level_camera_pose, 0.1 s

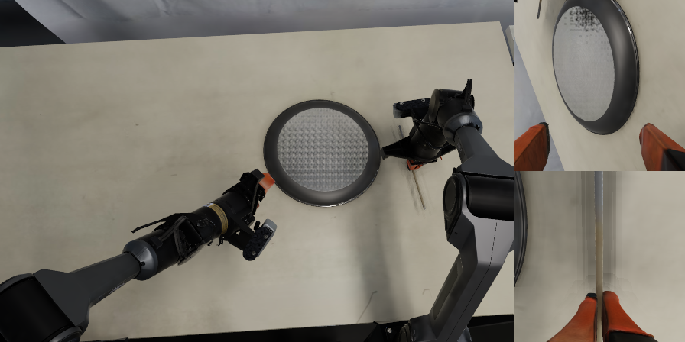R 331 947 388, 0 100 -6, 99 1 14, 3. L 7 861 292, 56 61 56, -43 79 -43, 60. Camera 982, 0 93 36, 100 0 0
R583737347500600494599501514003 L502715323556561556457579457060

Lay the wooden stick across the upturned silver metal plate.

R574727351500600500599500512000
